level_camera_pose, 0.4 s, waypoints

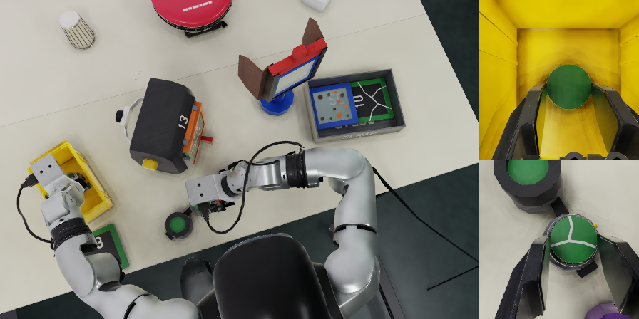R -81 911 129, -61 77 -18, -27 0 96, 36. L -383 937 174, -29 86 42, 81 -1 58, 36. Camera 955, 0 97 24, 100 0 0
R480728282439577482473500596036 L404734293471586542581499558036

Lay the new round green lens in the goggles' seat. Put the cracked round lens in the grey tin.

R480722282438577482473500596000 L407726289471586542581499559001
